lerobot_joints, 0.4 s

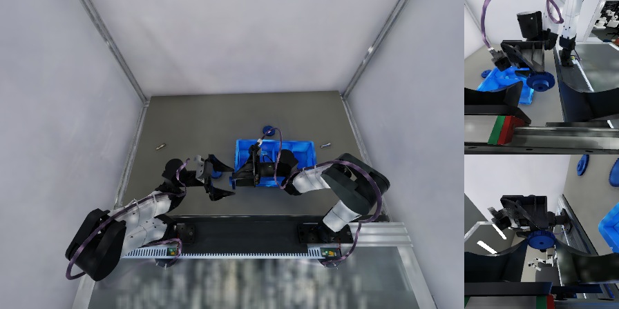R joints 40 96 27 67 -49 88, 169 33 178, 0 100 -1, -2 -1 -100, 61. L joints -28 62 13 47 61 1, 159 51 183, 2 -100 0, -100 -2 1, 84. Camera -103 19 855, 48 4 -87, 0 -100 -4
{"right_j1.pos": 40.1, "right_j2.pos": 96.1, "right_j3.pos": 26.6, "right_j4.pos": 66.8, "right_j5.pos": -49.2, "right_j6.pos": 88.5, "right_grip.pos": 72, "left_j1.pos": -28.5, "left_j2.pos": 61.6, "left_j3.pos": 13.1, "left_j4.pos": 46.5, "left_j5.pos": 60.8, "left_j6.pos": 0.8, "left_grip.pos": 99}

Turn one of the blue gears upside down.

{"right_j1.pos": 36.2, "right_j2.pos": 90.5, "right_j3.pos": 24.6, "right_j4.pos": 59.2, "right_j5.pos": -54.1, "right_j6.pos": 84.4, "right_grip.pos": 24, "left_j1.pos": -16.0, "left_j2.pos": 54.4, "left_j3.pos": 11.8, "left_j4.pos": 37.9, "left_j5.pos": 72.4, "left_j6.pos": 2.5, "left_grip.pos": 89}
